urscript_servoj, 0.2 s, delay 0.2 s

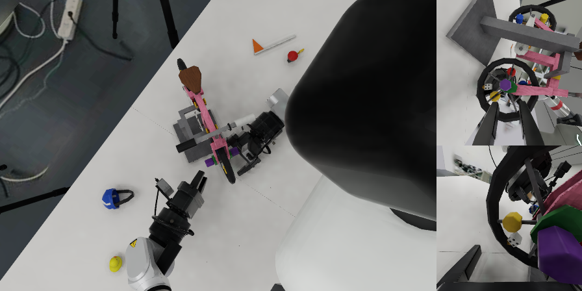R joints -42 -20 103 -36 140 60 73, 205 12 46, 23 95 -21, 92 -14 36, 85. L joints -28 47 -50 -67 -28 -60 -63, 243 105 131, 16 -95 -27, 32 -21 92, 31. Camera 187 109 928, 9 -13 -99, -82 -57 0
servoj([-0.7319, -0.3531, 1.7896, -0.6360, 2.4368, 1.0411, 1.2716]) # right
rq_move(1) # right
servoj([-0.4937, 0.8214, -0.8646, -1.1660, -0.4961, -1.0496, -1.1081]) # left
rq_move(162) # left

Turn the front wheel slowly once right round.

servoj([-0.6057, -0.2907, 1.6177, -0.6052, 2.4638, 1.0342, 1.2322]) # right
rq_move(161) # left
